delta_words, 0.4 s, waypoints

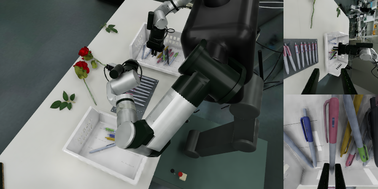R 82 957 948, -9 98 -16, 87 0 -49, 10. L -42 772 658, 11 58 81, 23 -81 54, 44. Camera 1007, 0 84 55, 100 0 0

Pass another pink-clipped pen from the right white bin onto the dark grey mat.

R left 26 up 19 near 77 tipnear 8 ccw 20 tipleft 7 close 10 L right 1 down 1 tipaway 0 open 1
